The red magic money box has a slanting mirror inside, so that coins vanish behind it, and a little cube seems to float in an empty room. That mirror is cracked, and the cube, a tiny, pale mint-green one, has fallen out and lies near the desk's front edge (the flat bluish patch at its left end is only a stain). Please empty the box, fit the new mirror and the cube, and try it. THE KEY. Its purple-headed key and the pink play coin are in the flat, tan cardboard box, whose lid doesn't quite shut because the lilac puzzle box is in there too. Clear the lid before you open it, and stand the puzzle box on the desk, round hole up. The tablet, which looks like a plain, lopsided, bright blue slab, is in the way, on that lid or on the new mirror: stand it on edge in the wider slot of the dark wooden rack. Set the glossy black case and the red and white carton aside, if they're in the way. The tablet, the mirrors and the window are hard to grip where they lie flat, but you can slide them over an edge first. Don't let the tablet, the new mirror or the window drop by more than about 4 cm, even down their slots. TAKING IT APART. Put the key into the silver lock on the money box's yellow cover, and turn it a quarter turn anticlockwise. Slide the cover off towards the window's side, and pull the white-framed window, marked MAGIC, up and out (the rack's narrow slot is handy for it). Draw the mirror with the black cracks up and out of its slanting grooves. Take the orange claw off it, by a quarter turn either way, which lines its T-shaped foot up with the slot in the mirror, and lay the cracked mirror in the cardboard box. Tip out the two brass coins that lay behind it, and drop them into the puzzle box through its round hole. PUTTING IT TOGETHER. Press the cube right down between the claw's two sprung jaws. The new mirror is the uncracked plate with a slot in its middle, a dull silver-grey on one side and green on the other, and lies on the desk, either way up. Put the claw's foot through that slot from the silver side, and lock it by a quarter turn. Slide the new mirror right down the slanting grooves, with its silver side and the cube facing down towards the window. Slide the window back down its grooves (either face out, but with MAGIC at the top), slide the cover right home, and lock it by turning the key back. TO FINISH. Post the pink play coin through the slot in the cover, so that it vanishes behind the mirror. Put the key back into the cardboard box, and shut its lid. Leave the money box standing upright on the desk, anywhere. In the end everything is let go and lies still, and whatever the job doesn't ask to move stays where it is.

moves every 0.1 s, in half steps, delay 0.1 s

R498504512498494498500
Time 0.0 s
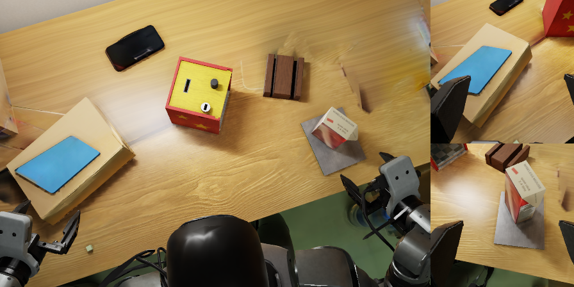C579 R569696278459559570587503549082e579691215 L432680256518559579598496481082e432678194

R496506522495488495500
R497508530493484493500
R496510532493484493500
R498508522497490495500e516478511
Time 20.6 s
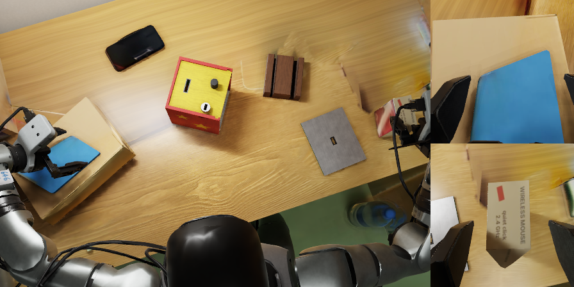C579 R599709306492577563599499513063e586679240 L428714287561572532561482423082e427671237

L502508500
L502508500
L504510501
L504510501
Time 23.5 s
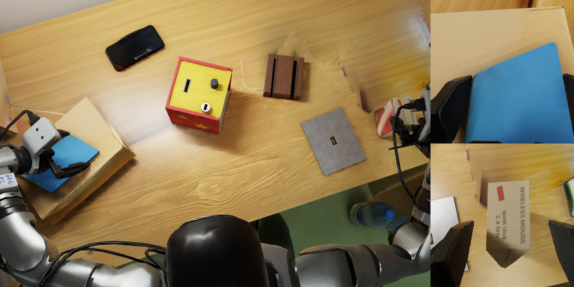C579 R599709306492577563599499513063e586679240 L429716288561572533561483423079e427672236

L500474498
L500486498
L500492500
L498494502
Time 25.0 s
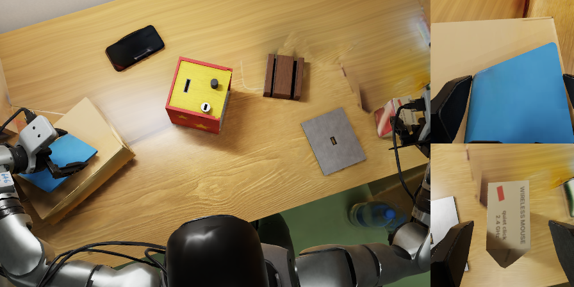C579 R599709306492577563599499513063e586679240 L429713287561572533561483423079e427670235

L500496502
L498494502
L500496502
L500496502
L500496502
L498496502
L498496502
L500496502
L500496502
L502496502
R491494505502496502500 L502492502
R481486507501494504500 L502490502
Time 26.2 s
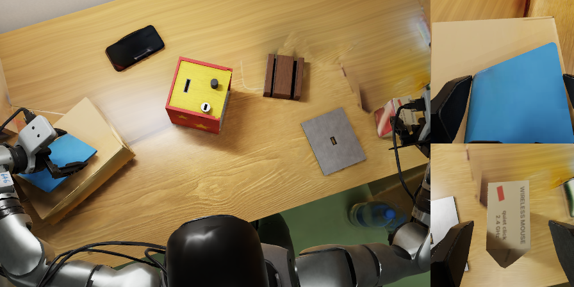C579 R599709306492577563599500513063e586679240 L429713287561572533562483423079e427670235

R472480509501490508500 L500488502
R468480509501490508500 L498488500
R470484507498490510500 L498488500
R470484507498492510500 L498488500
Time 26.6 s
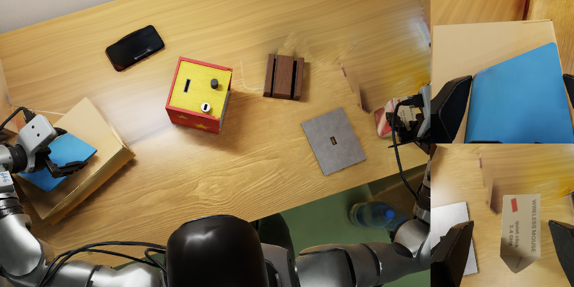C579 R594705307485576563598504519063e587677241 L429712287561572533561483423079e427669235

R470482509499492508500 L498488500
R473488505499492508500 L498488500
R471488505499492508496 L505486505504502501490
R468486507500490510500 L513482508506502501490
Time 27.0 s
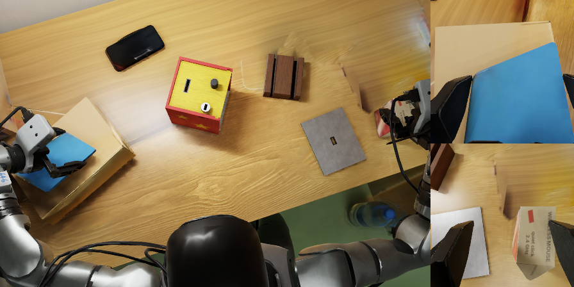C579 R591702309480576562597507523063e586676243 L429711287561572533561483423079e427669235

R466484506500490510500 L516480511508504501490
R468486507500490510500 L518480513508504501490
R468486507500490510500 L520478516510504500490
R468486507500490510500 L520478514510502500490
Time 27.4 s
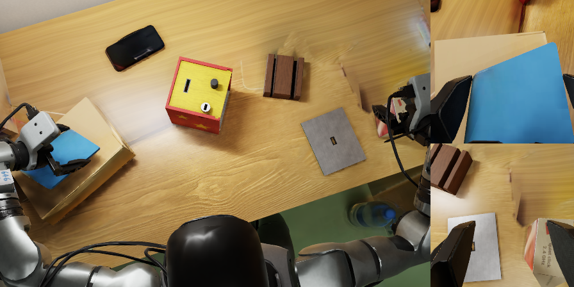C579 R584699310471573561595513529060e586674245 L432708289562571533559486420079e426668234

R468486507498490510500 L520478514510502500490
R477492504499494508500 L514482511508502499490
R477494504499494508500 L516482513508504499490
R473492503499492508500 L518482515510504500490
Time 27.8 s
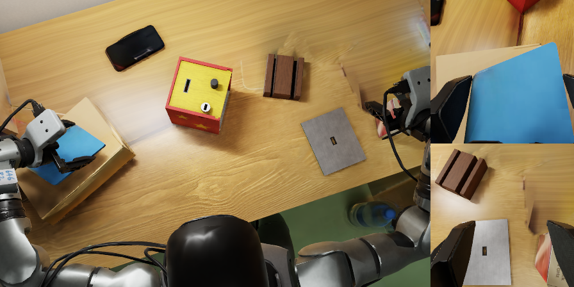C579 R581697311466572560593517533060e586673247 L435706290562570534558489419079e426667233

R464490506500490510500 L521480518510506500490
R467490504498490510500 L521480518510506500490
R465488504500490512500 L521478520512506500490
R465490504498490512500 L523482518512506500490
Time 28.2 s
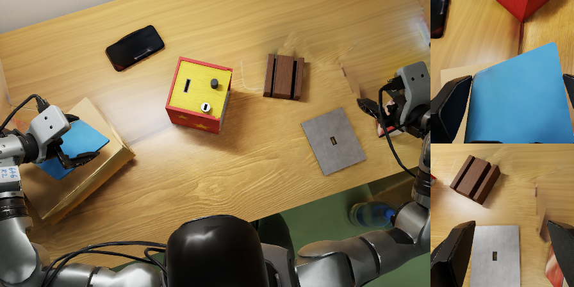C579 R574695312458570557589522539060e585673249 L438704293563569536555493417079e426666234

R469490505500490510500 L523482518510506500490e501488504
R467492504498490510494 L523482518512508500490e503488507
R467492504498490510494e499488506 L526486515510508500490
R464492506498490512500e499488508 L525494510508506499490
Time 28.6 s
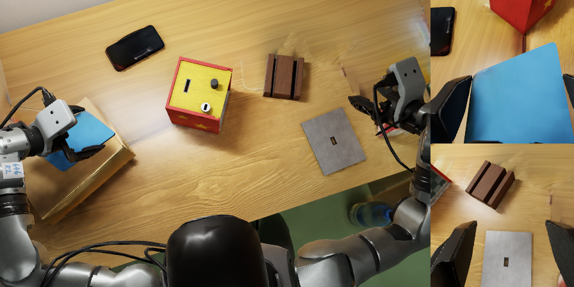C579 R570693313452568555586526544056e585672250 L441701295564567538552499415079e427665235

R464492506500490512500 L525486517511508498490
R462490506502488513500 L527482519513508498490
R464490506500490510500 L527480519513508498490
R469492505500490510500 L523480516512506500490
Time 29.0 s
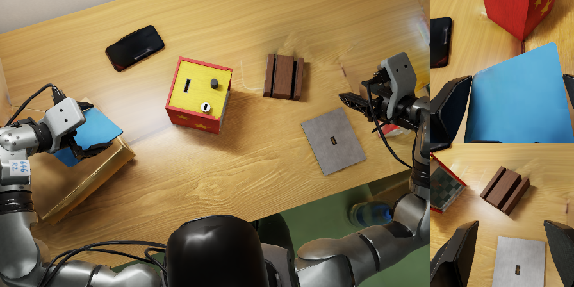C579 R563691314444565552581530549055e584671252 L445701297565566538548502412079e427665236

R467492504498490512500 L525480517512508500490
R465494504498490512500 L525480517514508500490
R462492506500490512500 L525480519514508500490
R463494504498490512500 L527480519514508500490
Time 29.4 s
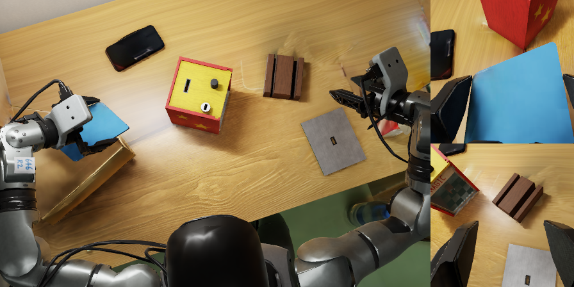C579 R559690315439562549577534553055e583671254 L449699299566564538545506411079e427665236

R463490504498488512500 L527480519514508500490
R463490504498488512500 L527478519516510501490
R467494504498490510500 L525478517514508500490
R465494504498490510494 L525480517514508500490
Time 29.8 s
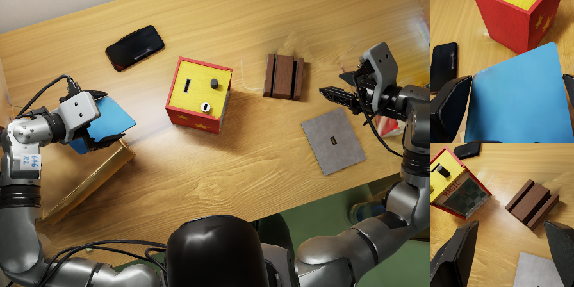C579 R553688316433559545572539557055e581671257 L452697302568562539541511410079e428665238

R463492504498490512494 L525480517514508500490
R461490503498488512500e492494511 L527480517514508500490
R461490503498488512500e492492511 L525478517516508501490
R463490504500490510500 L525478517516508501490
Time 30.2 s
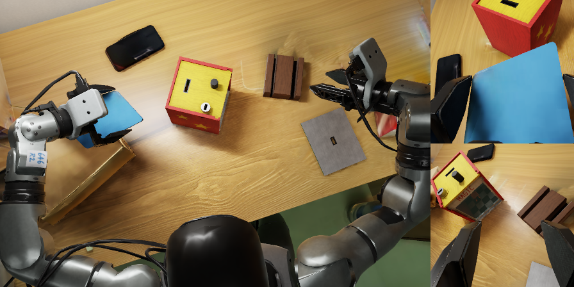C579 R547687316426555540566543562049e579671260 L456696304569560540537517409079e428666239

R462492506500490510500 L527476517516508499490
R460490505500490510500 L527476517514508499490
R471490505501492508500 L522480512512506500490
R469492503499492508500 L520480512512506500490
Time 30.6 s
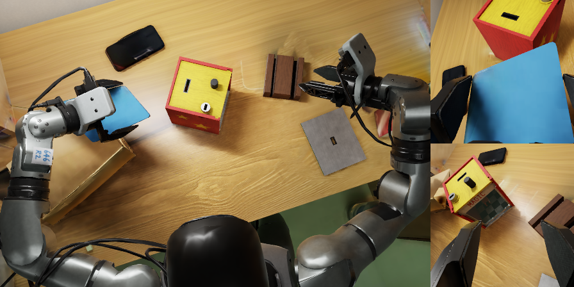C579 R541685317422552536561546565049e578670262 L460695306571558540534522408079e429666241

R465490502498490510500 L522480512514506500490
R461488503498490510500 L526476515516508501490
R463490504498490510500 L528476515516508501490
R461490503498490510500 L528476515516508499490
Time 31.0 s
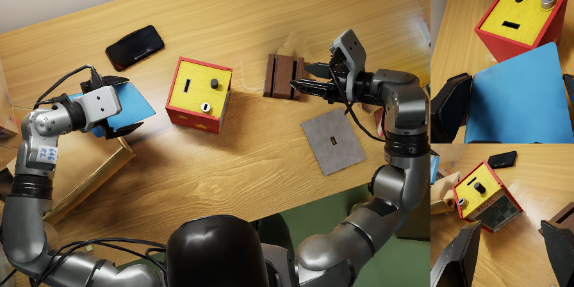C579 R536684318418548532555549567049e576671264 L463693307571557541531527409079e429666242

R461490503498490510500 L526478515514508499490
R461488503498490510500 L526476515514508499490
R465488502499490508500 L524478514514506500490
R465490502499490508494 L522476514516506501490
